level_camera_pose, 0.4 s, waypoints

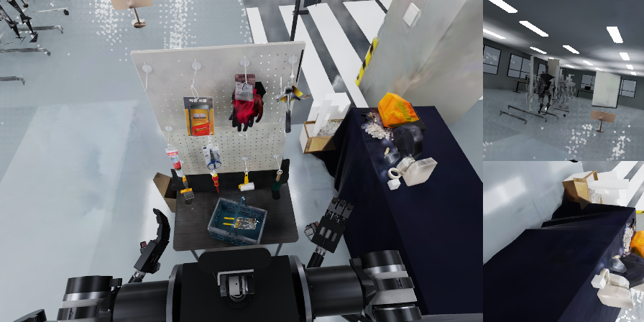R 405 1257 482, -26 22 94, 96 -4 27, 107, tips -36 86 166, 41 202 220, 37 229 196, 37 247 165. L -494 1276 410, 1 71 70, 3 70 -71, 117, tips -33 -92 164, 54 -218 212, 49 -244 186, 47 -262 154. Camera 1571, -1 83 56, 100 1 0
R601814371474522594596496527107t500500500i500500500m500500500r500500500 L376819352501571570503570429117t500500500i500500500m500500500r500500500

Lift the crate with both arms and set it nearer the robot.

R581821366429514569564471571093t502502498i472486488m472484489r473485490 L394823358518587547491549413101t503498498i467517490m465518491r467517492
